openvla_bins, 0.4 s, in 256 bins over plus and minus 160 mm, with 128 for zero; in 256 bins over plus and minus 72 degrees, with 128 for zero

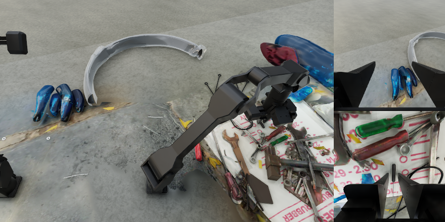R 367 38 828, -4 64 77, -98 14 -17, 21. L -500 -203 677, -3 -16 99, 100 0 3, 86. Camera 674, 1 -62 -78

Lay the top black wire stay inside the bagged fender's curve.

121 106 111 128 128 128 62 128 128 128 128 128 128 255
